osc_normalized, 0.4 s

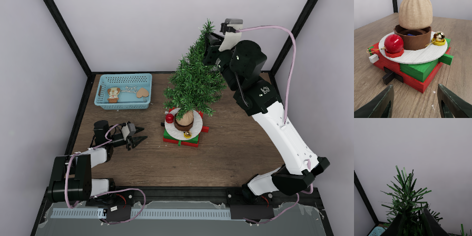R 364 -100 557, 94 35 6, 35 -91 -24, 18. L 259 166 124, 38 -90 -23, -92 -39 0, 43. Camera -168 -8 952, 52 2 -85, 0 -100 -2

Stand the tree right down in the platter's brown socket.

[0.000, 0.001, -0.060, 0.000, 0.000, 0.000, 1.00, 0.000, 0.000, 0.000, 0.000, 0.000, 0.000, 0.06]
